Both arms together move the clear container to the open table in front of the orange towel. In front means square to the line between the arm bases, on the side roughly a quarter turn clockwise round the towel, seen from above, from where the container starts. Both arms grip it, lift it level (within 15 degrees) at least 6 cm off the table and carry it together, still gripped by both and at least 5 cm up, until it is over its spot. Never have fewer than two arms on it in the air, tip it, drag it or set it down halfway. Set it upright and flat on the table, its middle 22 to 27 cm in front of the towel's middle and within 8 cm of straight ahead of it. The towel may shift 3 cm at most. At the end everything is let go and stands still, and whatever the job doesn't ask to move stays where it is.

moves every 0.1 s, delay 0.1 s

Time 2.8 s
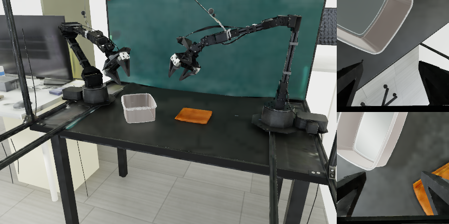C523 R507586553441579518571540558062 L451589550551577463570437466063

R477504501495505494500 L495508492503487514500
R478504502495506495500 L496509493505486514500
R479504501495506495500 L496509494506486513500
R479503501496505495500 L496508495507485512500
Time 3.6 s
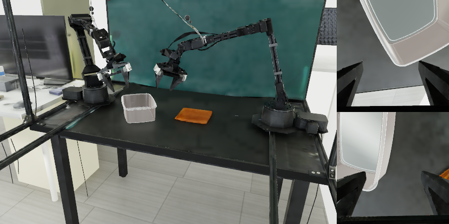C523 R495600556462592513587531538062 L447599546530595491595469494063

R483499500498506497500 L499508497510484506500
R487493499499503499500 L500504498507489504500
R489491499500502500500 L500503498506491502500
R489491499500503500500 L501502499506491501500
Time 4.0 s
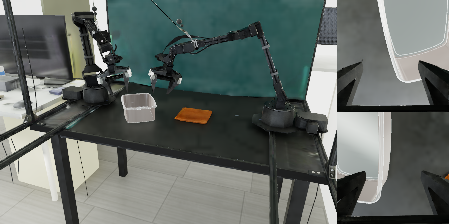C523 R490605557470595511592526530062 L446604546522597508597478509063

R489491499500503500500 L501502498506491501500
R490489498500502501500 L501501498505493501500
R491488499500501501500 L501501499504494501500
R491488499500502501500 L501500499504493500500
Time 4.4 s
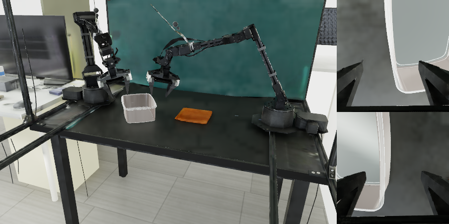C523 R489608557474596510594522525062 L446606546518597517596479518063

R491489499500502501500 L500501499505493500500
R491488499501502502500 L500500498505494500500
R493485498 L501498498503497499500
R494482498501500503500 L501496499
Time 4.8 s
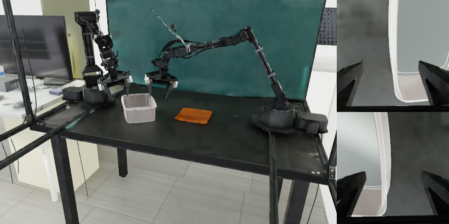C523 R487611558477597510596520522062 L445608546515596524595479524063

R495481498501499503500 L502495498
R495481498502499504500 L502495499
R495481498502499504500 L502495499
R495481498502499504500 L501496499
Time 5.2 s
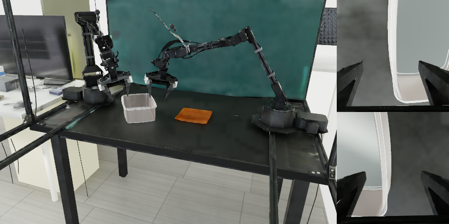C523 R487611558477597510596520522062 L446608546516596524595478524063

R496482498501499504500 L500497499
R497483499501499503500 L500497499
R498486500
R498491500
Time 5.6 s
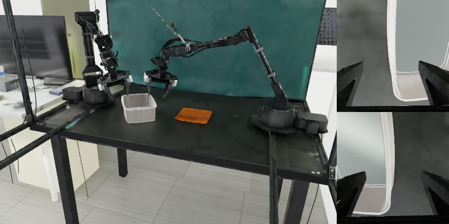C523 R486607557475596511595522522062 L446607546516596524595478524063

R499496499
hold
hold
hold
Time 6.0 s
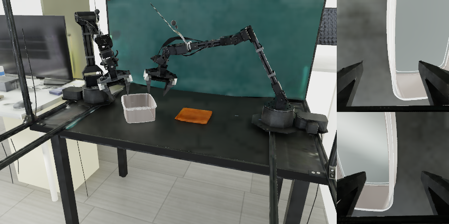C523 R486606557475596511595523522062 L446607546517596524595478524063

hold
R496512502500500500495 L502512503500499501494
R493521502500500500495 L504521505500500500494
R492527502 L504526507
R493532502 L503526510
R496526501 L501518509502498502500
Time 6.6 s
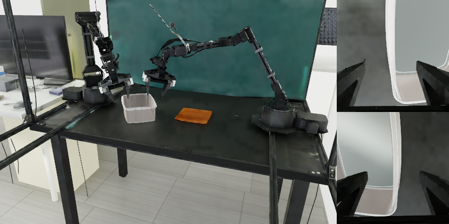C523 R484609557473596511594524523058 L447612546518596522595477523058

R497524501500500498487 L501516509502498502487
R498523501500500498487 L500516509502498501487
R498524501499500498492 L500516509502499501493
R498523500 L500515509
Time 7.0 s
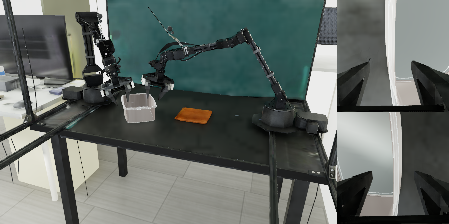C523 R482613558472595512594524523046 L448616546518596522594477524046

R498522500 L500514509
R499521501 L500514509
R499521501 L500514509
R500519501 L500512509
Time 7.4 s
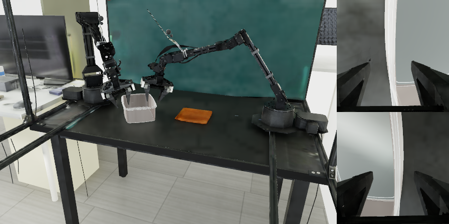C523 R481616558472595511594525523045 L448619547518596522595477523046

R501516501499501498480 L499509509502498502479
R501514501499501498480 L498507508502498502479
R501513501500500498488 L498506508502499501488
R502513500 L498506507
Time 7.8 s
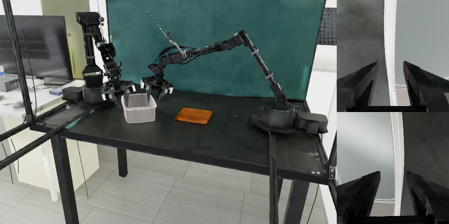C523 R481617558472595511594525523025 L449620547518596522594477524026

R502513500 L498505507
R502510500 L499504505
R502508500 L499502504
R501504500499500499475 L499502502501499501474
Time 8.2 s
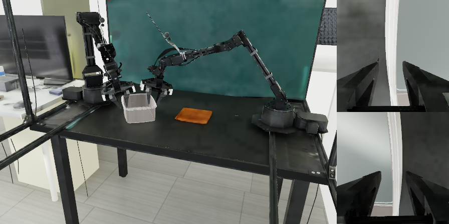C523 R481619558473596511594524523025 L448621549517596523595478524026

R501502500499500499475 L500501501500499500474
R501501500500500499488 L500500500500500500487
L501500500500500500495
L501500500500500500495
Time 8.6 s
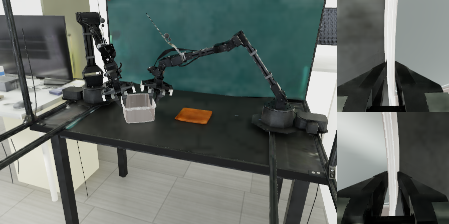C523 R481620558474596511595523524005 L448621549516596523595478524005

L501500500500500500495
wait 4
R500488500 L500488501
R500476500 L500475500
R499457500 L500457499
R500442499 L501443498
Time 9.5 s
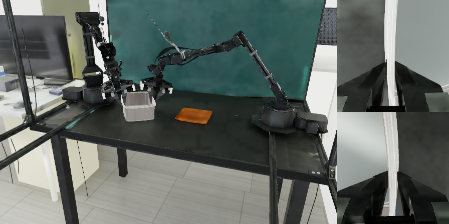C523 R481615559475596512595521523004 L448616550515596525595479523005

R501441498 L502442497
R501446498 L502447497
R501464499 L502465497
R500479498 L502480498
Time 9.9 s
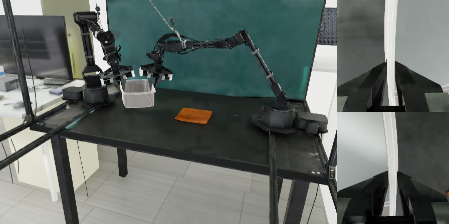C523 R481601559476596512595521523004 L448601550514596525595480523005

R500488498 L502490497
R500490499 L502492497
R501491499 L502493497
R501492499 L501493497
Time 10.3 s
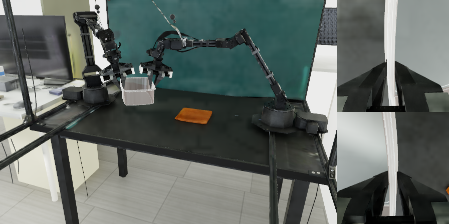C523 R481599559476596512595521523004 L448599550514596525595480523005

R500492500 L502494497
R500494499 L501496498
R500496500 L501498498
R500496501 L501498499
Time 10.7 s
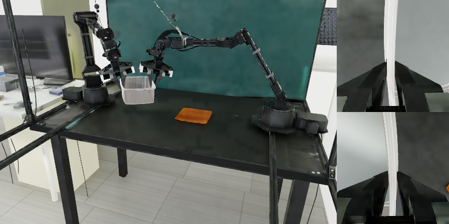C523 R481598558476596511595521523004 L448598549515596524595479524005

R500497500
R500498500
hold
hold
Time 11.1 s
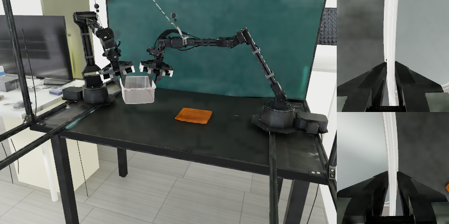C523 R482597558475596511595522523004 L448597549516596524595478523006

hold
R509499505500502501496 L509501506500501500495
R519499510500504501496 L518500513499503500495
R529499515500506500496 L528501522500505501494
R533499518500507500496 L532502527500505501494
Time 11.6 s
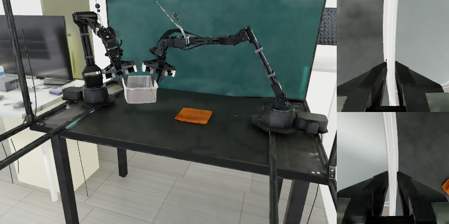C523 R487597560475596511595522521004 L453597552517596523595478520006

R532500518500507500496 L532503527500505501494
R532501518500507500496 L532503527501506501494
R534501518500508500496 L532503527501506501494
R533501517500508500496 L532503525500506500494
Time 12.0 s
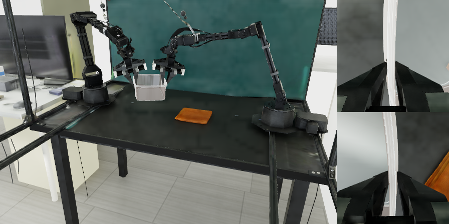C523 R499597566476596513597522513004 L464597561519596521597478513006

R533502517500507500496 L533504525500506501494
R533502517500507500496 L533504526500505501494
R532501517500507500496 L532504525500505501494
R532501517500507500496 L532504524500505501494
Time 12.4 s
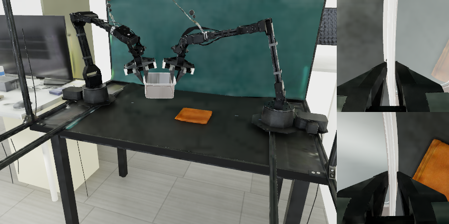C523 R509596571477596515597522506004 L474597568521596520597478506006

R533502517500507500496 L533504525500505502494
R532502518500507500496 L532504524499505502494
R532502518500507500496 L533504525499505502494
R533502518500507500496 L533505526499506501494
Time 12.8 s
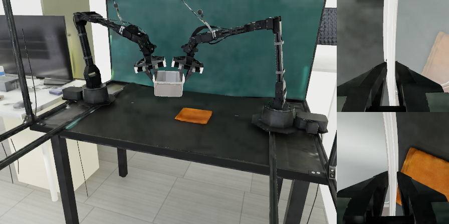C523 R520596577478596517597522499004 L486597576522596519598478499006

R531502517500507500496 L532505524499506501495
R531502517499507500496 L532505524499506501495
R532502518499507500496 L533505524499505501495
R531503517499507500496 L532505524499505501495
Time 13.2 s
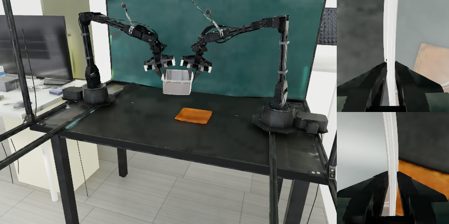C523 R532596583480596519597522492004 L497597585523596517597478491006

R531502517500507501496 L533504524499506501495
R531502518499508501496 L533505525499506502495
R530503518499507500496 L532505524499506502495
R529503518499507500496 L531505524498506501495
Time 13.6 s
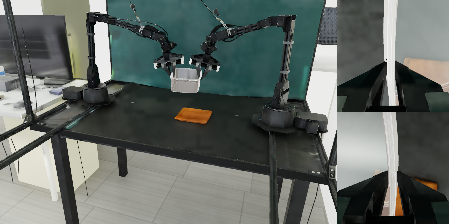C523 R545596589482596521596522484004 L510597594524596516596479483006

R530502517499507501496 L532505524498506501495
R529502517500507501496 L532504523498506501495
R529504518500507501496 L532506524499506501495
R529506518500507501496 L532509524499506501495
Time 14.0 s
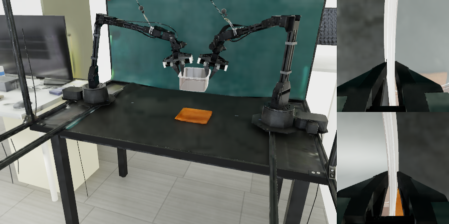C523 R554596594483596522595522478004 L520597601525596514595479477005

R528508517500507501496 L531510523498506501495
R524517515499507501496 L527520520498505501495
R520526514499506501496 L523529518498504501495
R517530512499505500496 L519533515498504501495
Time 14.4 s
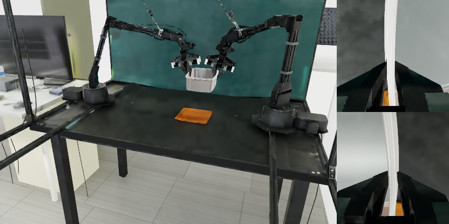C523 R565600600484596524593523471005 L532602609525596512593479470005

R510535509499503500495 L512534510498503500496
R503538505 L505533505
R500536503 L501531502
R499533502 L498528500
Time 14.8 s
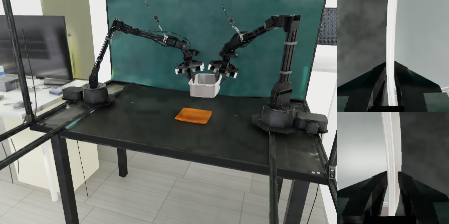C523 R569609602484595525592523469006 L536612612526596512592479468004

R498529501 L498523499
R498524500 L498518499
R498521500 L498516498
R498520500 L497514498
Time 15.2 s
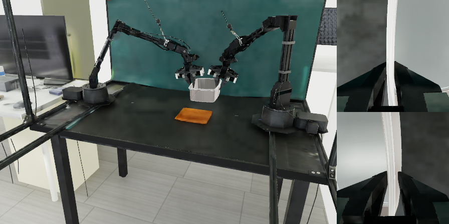C523 R569614602484595525592524468006 L536617612526596512592479468004

R498520500 L497514498
R498519500 L497514498
R498519500 L497514497
R498518500 L497513498
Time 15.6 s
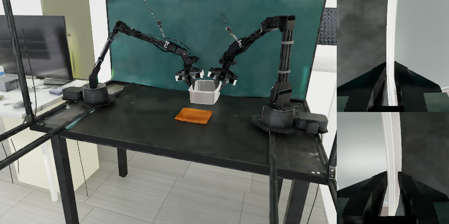C523 R569617602484595525592524469006 L536619612526596512592479468004

R498515499 L497510498
R498513499 L497507498
R498512499 L497506497
R498511500 L497506497
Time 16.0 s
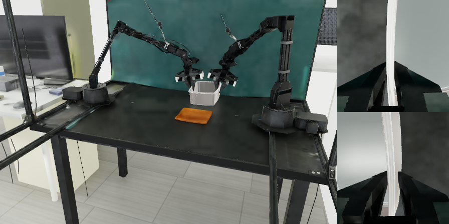C523 R569618602484595526592524469006 L536621613526596512592479468004

R498512499497501500494 L497506497
R499509499 L498503498
R499507499 L497503498
R498507499 L497503497
